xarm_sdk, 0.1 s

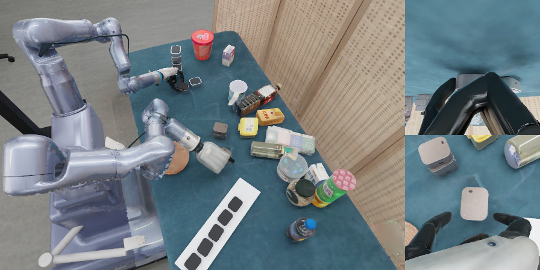R 450 -127 85, 37 36 -86, 61 -79 -7, 61, tips 8 88 127, -2 137 145, -13 80 91, -31 83 85, -46 81 73. L 414 327 20, 53 -44 -73, 64 77 0, 46, tips 13 93 120, 31 132 139, 33 73 86, 42 80 64, 58 79 56. Camera 252 -503 907, 17 50 -85, 95 -32 0
right.set_servo_cartesian([449.7, -126.7, 85.3, -175.5, -30.6, 35.1])
right.set_gripper_position(492)
right.move_thumb(7.7, 87.9, 127.4)
right.move_index(-2.1, 137.4, 145.0)
right.move_middle(-13.3, 80.2, 91.3)
right.move_ring(-30.9, 83.2, 84.9)
right.move_little(-45.6, 81.5, 73.3)
left.set_servo_cartesian([414.3, 326.8, 19.6, 179.8, 43.2, 140.0])
left.set_gripper_position(376)
left.move_thumb(12.8, 92.7, 120.1)
left.move_index(30.6, 131.7, 138.6)
left.move_middle(32.6, 72.6, 86.1)
left.move_ring(42.2, 80.1, 64.3)
left.move_little(57.5, 79.4, 56.4)

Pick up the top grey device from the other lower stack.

right.set_servo_cartesian([448.7, -127.7, 81.5, -175.4, -29.9, 31.7])
right.set_gripper_position(556)
right.move_thumb(7.7, 88.4, 126.8)
right.move_index(-2.1, 136.6, 144.9)
left.set_servo_cartesian([412.7, 328.1, 12.9, 180.1, 43.2, 140.2])
left.set_gripper_position(217)
left.move_thumb(12.9, 92.2, 120.8)
left.move_index(30.6, 131.1, 138.5)
